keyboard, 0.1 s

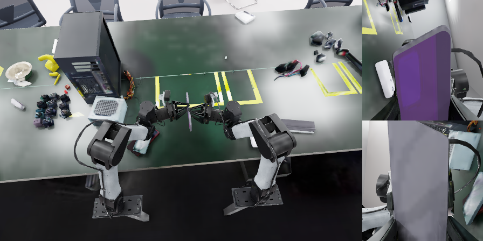R 32 753 484, -99 -4 17, -1 98 19, 44. L 11 749 506, 95 -4 30, 3 -97 -23, 44. Camera 946, -1 86 50, 100 2 0

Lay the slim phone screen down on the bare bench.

R> x44 L> z39
